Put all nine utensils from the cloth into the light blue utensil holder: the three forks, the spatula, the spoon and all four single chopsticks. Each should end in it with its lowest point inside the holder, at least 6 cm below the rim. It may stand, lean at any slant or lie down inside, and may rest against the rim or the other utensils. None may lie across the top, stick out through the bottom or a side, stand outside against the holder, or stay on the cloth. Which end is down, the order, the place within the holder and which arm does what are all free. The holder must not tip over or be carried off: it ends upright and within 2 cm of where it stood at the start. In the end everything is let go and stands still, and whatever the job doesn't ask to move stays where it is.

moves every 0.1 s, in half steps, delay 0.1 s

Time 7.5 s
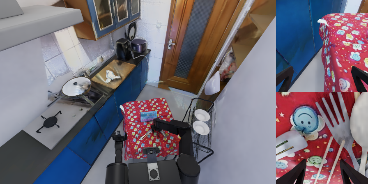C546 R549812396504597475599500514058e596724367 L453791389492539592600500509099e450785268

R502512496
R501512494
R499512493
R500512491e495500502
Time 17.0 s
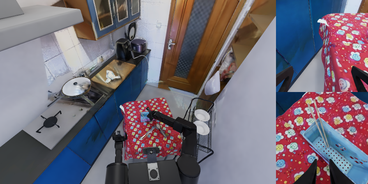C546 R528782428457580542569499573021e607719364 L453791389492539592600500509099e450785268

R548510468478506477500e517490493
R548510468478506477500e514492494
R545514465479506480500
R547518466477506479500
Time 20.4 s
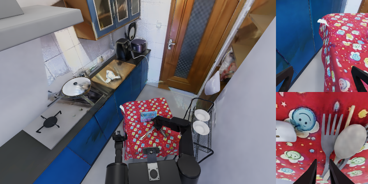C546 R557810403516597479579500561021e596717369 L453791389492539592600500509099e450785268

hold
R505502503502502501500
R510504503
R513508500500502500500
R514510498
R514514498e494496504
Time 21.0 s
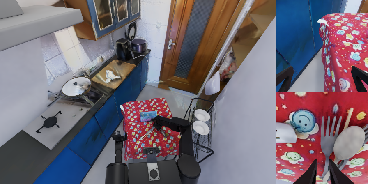C546 R557810403515597480579500561021e596717369 L453791389492539592600500509099e450785268

R511516497e491496504
R513514500501500494500
R505514496
R496514494
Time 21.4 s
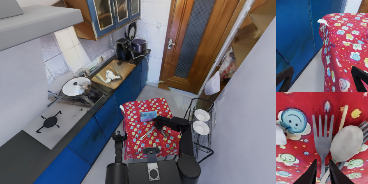C546 R559811404515597480581500559021e595716369 L453791389492539592600500509099e450785268

R497512492
R496510494
R496510494
R496510491
R496510491
R496506494
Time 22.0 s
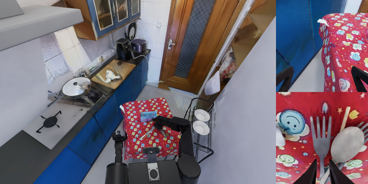C546 R559812404515597481581499559021e595716370 L453791389492539592600500509099e450785268

R496506494
R498506495
R500506496
R500506496
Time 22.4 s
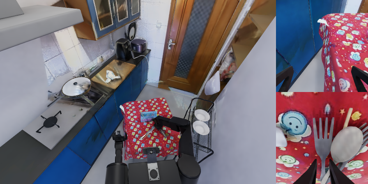C546 R558812404515597480580499559021e595716370 L453791389492539592600500509099e450785268

hold
hold
R500500500500500500478
R500500500498500499478
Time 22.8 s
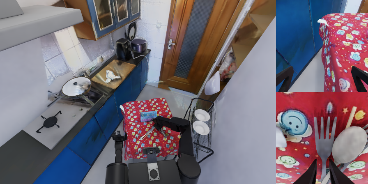C546 R559812403515597480580499559008e595717370 L453791389492539592600500509099e450785268

R492496494498500499492
R481490488500500500493
R476476481499498502493
R471462478498496504493
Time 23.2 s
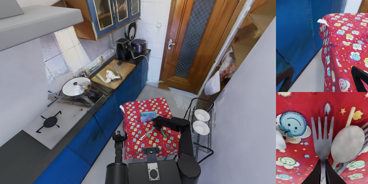C546 R557812402516597480581498558007e595715370 L453791389492539592600500509099e450785268

R478434491508494511493e534448499
R484402510521492520493e559428494
R494380520528492524493
R491384513527492525493
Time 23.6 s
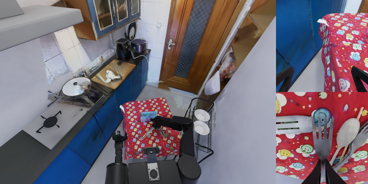C546 R553799402508599491579499561007e600709369 L453791389492539592600500509099e450785268

R483426503516492517493
R487460498505494507493
R498484499
R500486500
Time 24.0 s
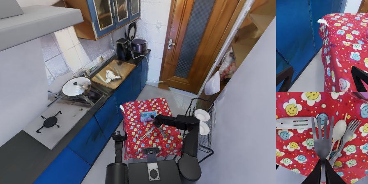C546 R551792402501600498577501564007e607703367 L453791389492539592600500509099e450785268

R500486500
R500486500
R503486504
R505488507
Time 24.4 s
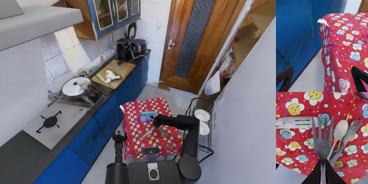C546 R551791402501600498577501564007e607703367 L453791389492539592600500509099e450785268

R504492506
R501496503
hold
hold
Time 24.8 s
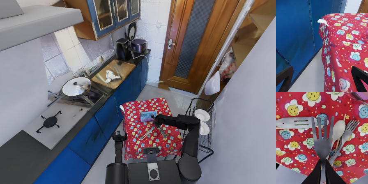C546 R551790402501600498577501564007e608702367 L453791389492539592600500509099e450785268

R487486511507498508493
R475472523517496515493
R467456535524496519493
R459448535525494522493
R457446536527492523493
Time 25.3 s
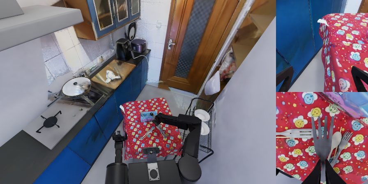C546 R545782409488598514575500566007e610701366 L453791389492539592600500509099e450785268

R457448536527492523493
R457450536526492524493
R457450536526492524493e513512493
R461450536527494523493e510516494
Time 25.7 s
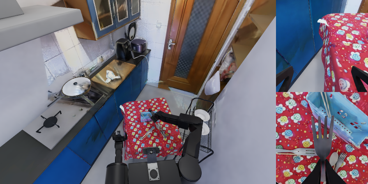C546 R536770418470590533570498571007e612700365 L453791389492539592600500509099e450785268

R458456534525494526493
R458476526520492522493
R461478532520494522493
R456478542520494522493
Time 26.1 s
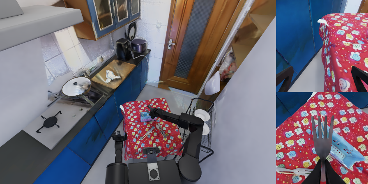C546 R527758425452574547566495575007e613700364 L453791389492539592600500509099e450785268

R460486551519498519493
R464500540511498513493
R462514539508496511493
R460516556511498513493
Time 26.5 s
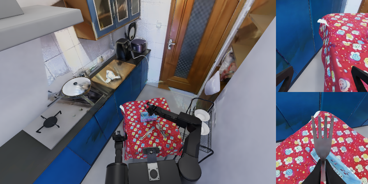C546 R520752434442560554564493577007e609703366 L453791389492539592600500509099e450785268

R463522564511500513493e448542518
R474552545507502508493e456554511
R490586529500504504493
R497594514497502501493
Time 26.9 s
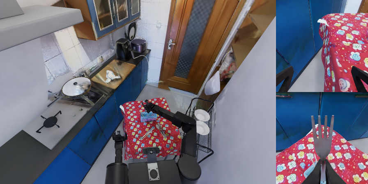C546 R515755444436550559563491577007e603708368 L453791389492539592600500509099e450785268

R500596504
R501594498
R502594492495502497493
R499572493495502497493
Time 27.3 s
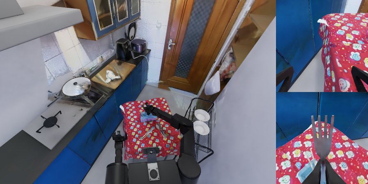C546 R516768445437549560564491576007e600715368 L453791389492539592600500509099e450785268

R496560491
R494552495
R494560490
R495560488495500497493e485536494
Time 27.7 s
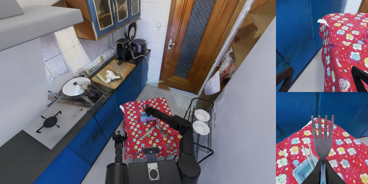C546 R516774445437549560565491576007e598718368 L453791389492539592600500509099e450785268

R494552490495498497493e487532495
R493544492495500502493
R495534497
R494534495
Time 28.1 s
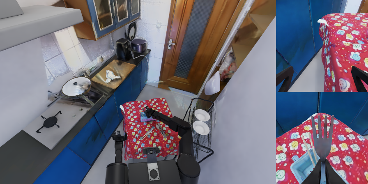C546 R517779445437550559564490576007e597721367 L453791389492539592600500509099e450785268

R491538491
R489538490
R489532490496500498514
R491528491496500498509
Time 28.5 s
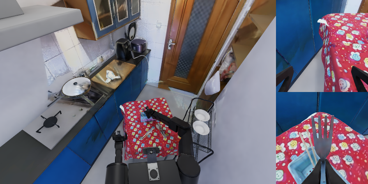C546 R517781445437550559564490576008e597722367 L453791389492539592600500509099e450785268

R489526490496500500507
R491524491
R489526490
R489526490
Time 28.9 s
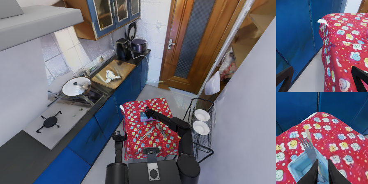C546 R517781444437550559564491576016e596723367 L453791389492539592600500509099e450785268

R491520491496498498514
R497510496498500499514
R504502502500502500507
hold
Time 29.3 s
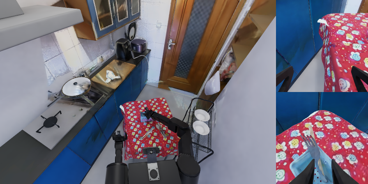C546 R516784444437551558564492576029e596724367 L453791389492539592600500509099e450785268

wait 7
R512482490491504495500
R522464480483510489500
R526438466479510489500
R536422469479512489500
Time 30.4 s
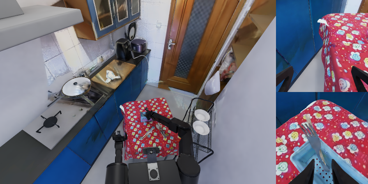C546 R520785438447566554570497572029e599722366 L453791389492539592600500509099e450785268

R544438471481512488500
R548468464480510487500
R529486474488504494500
R533494479489506495500e526498489
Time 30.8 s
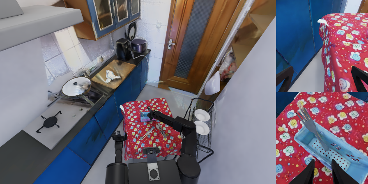C546 R529780432458577547576501565029e607717365 L453791389492539592600500509099e450785268

R546508472483512489500e527500487
R544506475486510493500
R546520467482510491500
R551528461480512487500
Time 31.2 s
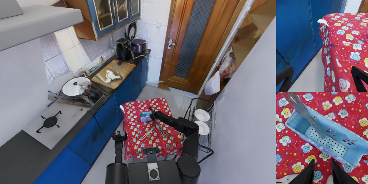C546 R537782428468585541582502558029e610717363 L453791389492539592600500509099e450785268

R544522466482508491500
R550528465480508490500
R556530461478512486500
R550526465483510489500
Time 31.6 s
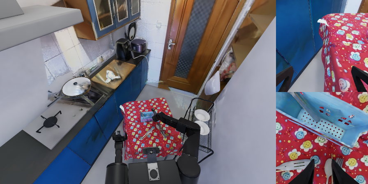C546 R547788422479593530586503550029e613717362 L453791389492539592600500509099e450785268

R548528464483510489500e521510486
R553532458478512486500
R547526466482510491500
R548522473482510491500
